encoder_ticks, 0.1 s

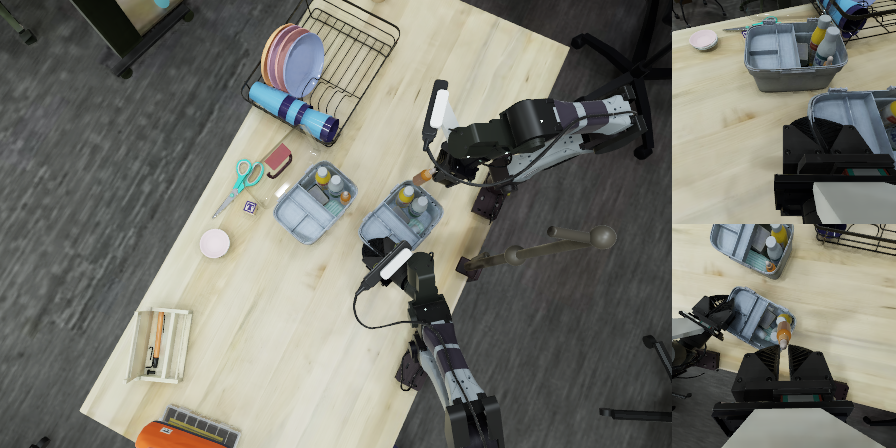R joints 38 60 77 -81 5 28, 182 -123 247, 39 21 -90, 20 -97 -14, 15. L joints -51 52 14 4 -26 -17, 245 76 91, 81 -29 -51, -35 -94 -1, 5. Camera 239 257 1244, 9 -16 -98, -90 -45 -1
2486,2733,2922,1127,2102,2362,15,1465,2642,2206,2088,1749,1859,5

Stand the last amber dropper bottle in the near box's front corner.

2661,2759,3023,986,2141,2617,0,1465,2642,2206,2088,1749,1859,0
